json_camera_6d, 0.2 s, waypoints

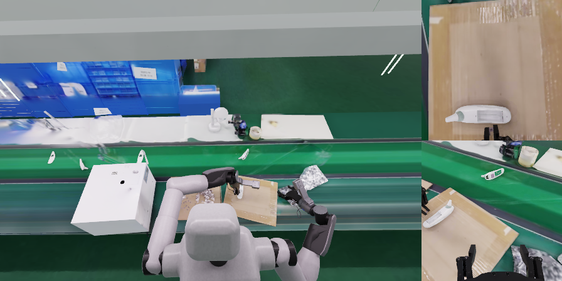R 447 302 1128, -32 -21 92, 91 -36 23, 70. L 187 341 1249, 29 54 79, -19 84 -51, 6. Camera 1240, -2 -64 -77
{"right": {"position": [0.447, 0.302, 1.128], "rotation": [-0.280, -0.912, -0.301, 0.905, -0.355, 0.234], "gripper": 0.070}, "left": {"position": [0.187, 0.341, 1.249], "rotation": [0.940, 0.004, -0.342, -0.188, 0.842, -0.506], "gripper": 0.006}}

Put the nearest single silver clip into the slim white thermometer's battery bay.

{"right": {"position": [0.447, 0.302, 1.128], "rotation": [-0.280, -0.912, -0.301, 0.905, -0.355, 0.234], "gripper": 0.070}, "left": {"position": [0.197, 0.349, 1.253], "rotation": [0.938, 0.012, -0.345, -0.198, 0.837, -0.510], "gripper": 0.003}}
